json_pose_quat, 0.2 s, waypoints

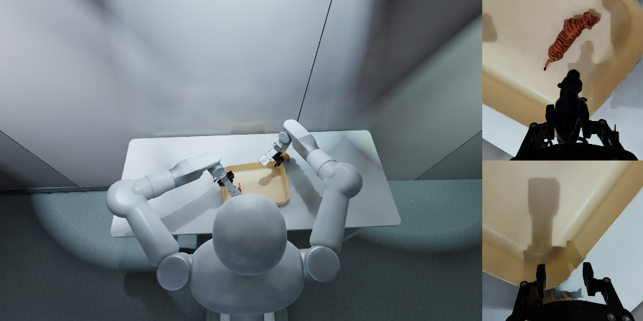R 546 -166 126, -2 19 -98, 73 68 12, 42. L 431 70 141, 13 -21 -97, -56 79 -25, 26. Camera -94 16 1294, 49 -1 -87, -4 -100 -1
{"right": {"position": [0.546, -0.166, 0.126], "rotation": [0.045, -0.392, -0.915, -0.084], "gripper": 0.042}, "left": {"position": [0.431, 0.070, 0.141], "rotation": [0.031, -0.300, 0.946, -0.123], "gripper": 0.026}}

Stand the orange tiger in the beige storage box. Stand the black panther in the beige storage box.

{"right": {"position": [0.567, -0.196, 0.120], "rotation": [0.028, -0.443, -0.892, -0.092], "gripper": 0.043}, "left": {"position": [0.423, 0.033, 0.140], "rotation": [0.020, -0.246, 0.959, -0.137], "gripper": 0.000}}
